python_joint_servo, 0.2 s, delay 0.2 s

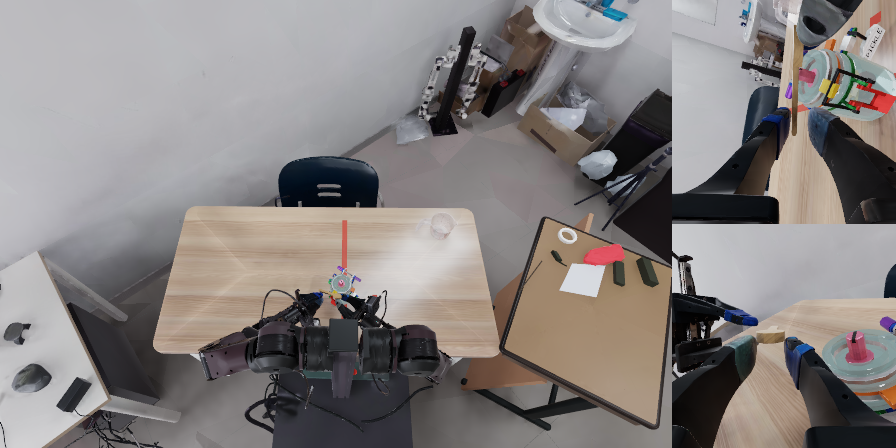R joints 3 24 -54 66 26 26 59, 230 20 156, 56 80 20, 81 -47 -36, 20. L joints -3 -55 53 93 32 23 -19, 235 78 154, 63 -75 -22, -42 -9 -90, 13. Camera -195 22 1337, 51 1 -86, 2 -100 0
right.servo_j([0.051, 0.425, -0.941, 1.148, 0.450, 0.450, 1.034])
right.gripper.move(0.020)
left.servo_j([-0.050, -0.962, 0.931, 1.622, 0.564, 0.405, -0.326])
left.gripper.move(0.013)

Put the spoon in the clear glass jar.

right.gripper.move(0.000)
left.servo_j([-0.007, -1.018, 0.924, 1.644, 0.539, 0.451, -0.345])
